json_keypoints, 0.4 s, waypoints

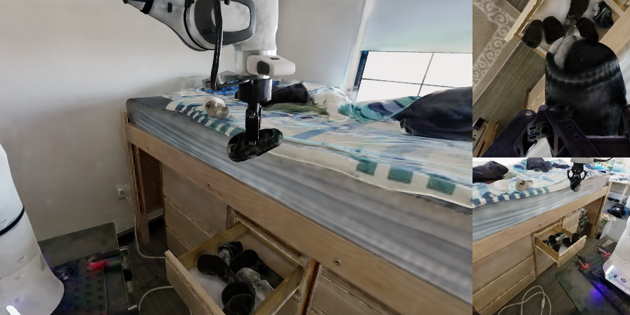R 525 -91 -23, 6 -2 -100, 63 77 2, 49. Camera 201 -520 176, 50 77 -40, 85 -52 6
{"arm": {"points": [518.4, -89.1, 96.8, 503.7, -118.0, -23.7, 547.0, -64.9, -22.3]}}

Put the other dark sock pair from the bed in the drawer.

{"arm": {"points": [482.5, -41.9, -64.7, 473.6, -50.4, -184.9, 498.3, -36.0, -184.4]}}
